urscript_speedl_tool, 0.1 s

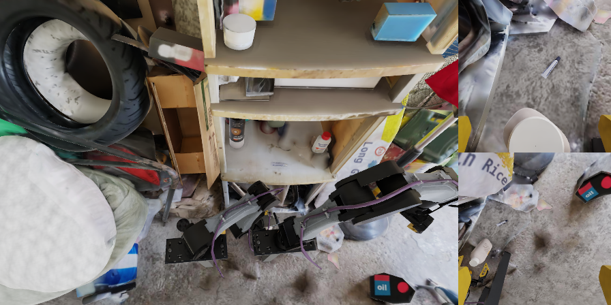R 537 755 216, 11 99 2, 58 -5 -82, 93. L 184 1160 273, 75 65 15, 19 0 -98, 93. Camera 1349, -1 86 51, 100 2 0

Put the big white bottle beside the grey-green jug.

speedl(in_tool([0.000, 0.000, 0.000, 0.00, 0.00, 0.00]), a=5) # right
rq_move(0) # right
speedl(in_tool([-0.050, 0.005, 0.038, -0.02, -0.03, -0.02]), a=5) # left
rq_move(0) # left
